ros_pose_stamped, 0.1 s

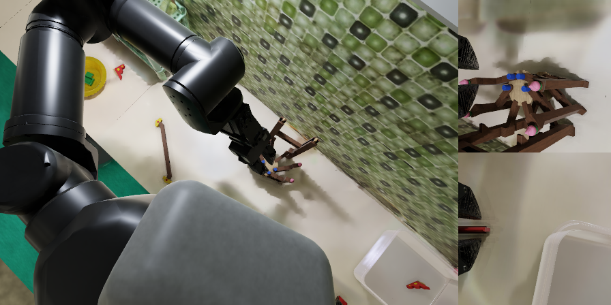R 134 -459 36, 26 6 -96, 21 -98 -1, 22. L 279 3 199, 6 -51 -86, 99 14 -1, 15. Camera 160 37 851, 11 10 -99, 67 -74 0
right_pose: {position: {x: 0.1336, y: -0.4587, z: 0.0362}, orientation: {x: -0.986, y: -0.103, z: -0.132, w: 0.018}}
right_gripper: {position: 0.0218}
left_pose: {position: {x: 0.2792, y: 0.0033, z: 0.1991}, orientation: {x: 0.632, y: 0.727, z: -0.178, w: 0.198}}
left_gripper: {position: 0.0154}

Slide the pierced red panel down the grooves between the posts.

right_pose: {position: {x: 0.1336, y: -0.4600, z: 0.0353}, orientation: {x: -0.986, y: -0.104, z: -0.132, w: 0.014}}
right_gripper: {position: 0.0000}
left_pose: {position: {x: 0.2794, y: 0.0032, z: 0.1991}, orientation: {x: 0.633, y: 0.727, z: -0.178, w: 0.199}}
left_gripper: {position: 0.0151}
